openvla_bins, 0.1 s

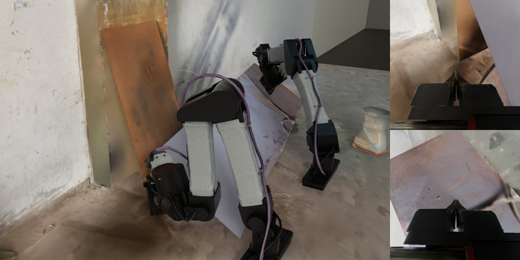R 342 -173 1781, 42 37 83, 44 72 -54, 0. L -118 185 1076, -46 -15 88, 88 -20 42, 0. Camera 631, -1 -92 -39

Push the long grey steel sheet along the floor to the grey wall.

128 131 126 125 123 125 0 129 127 129 128 129 130 0
